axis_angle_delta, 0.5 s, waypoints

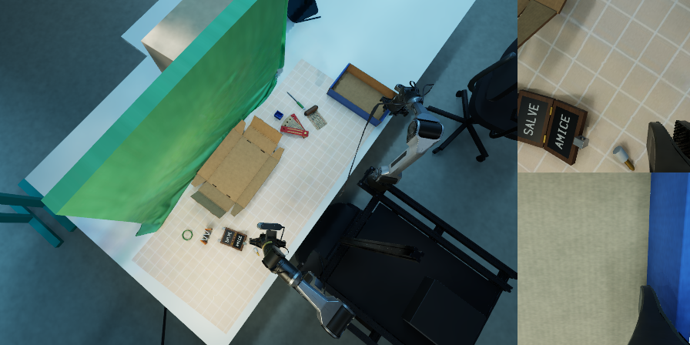R 156 -633 52, -3 -17 -99, -100 -3 3, 27. L 265 255 155, 28 -16 -95, -81 -56 -14, 11. Camera 319 238 1218, 13 -16 -98, -78 -63 0

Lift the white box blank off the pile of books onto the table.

right position: 2.7 6.1 5.8; rotation: -0.02 -0.03 1.00 16.7; gripper: 3.2
left position: 8.8 -5.1 -1.3; rotation: 0.21 -0.59 -0.78 25.1; gripper: 2.3
